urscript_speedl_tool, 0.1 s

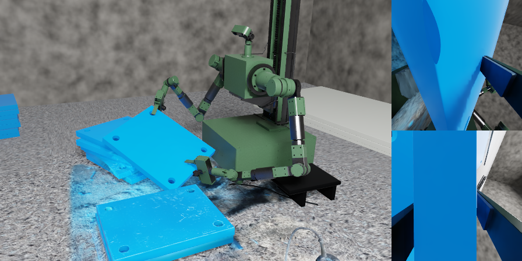R -261 647 2044, -24 53 -81, 11 -81 -57, 48. L -37 853 1739, -77 16 62, -26 -96 -8, 72. Camera 965, 0 34 94, 100 0 0

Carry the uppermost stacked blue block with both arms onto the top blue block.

speedl(in_tool([-0.011, -0.009, -0.010, -0.06, 0.05, 0.06]), a=5) # right
rq_move(246) # right
speedl(in_tool([-0.011, 0.014, -0.004, 0.00, 0.00, 0.00]), a=5) # left
rq_move(153) # left
